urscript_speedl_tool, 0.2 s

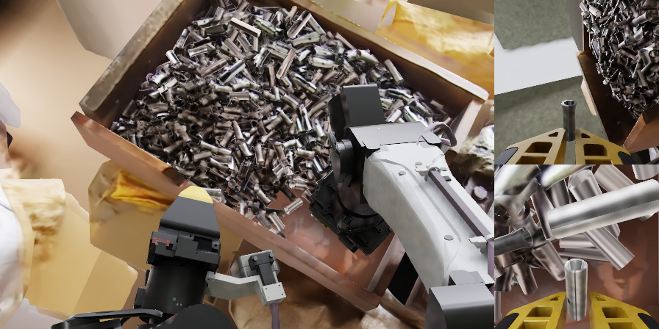R 127 693 189, 0 100 -1, 70 -1 -72, 13. L -55 540 178, 14 18 97, -21 97 -15, 5. Camera 702, 0 93 37, 100 0 0

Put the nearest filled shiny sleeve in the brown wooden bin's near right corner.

speedl(in_tool([0.029, -0.036, -0.070, 0.15, 0.13, -0.07]), a=5) # right
rq_move(255) # right
speedl(in_tool([0.000, 0.000, 0.000, 0.00, 0.00, 0.00]), a=5) # left
rq_move(255) # left
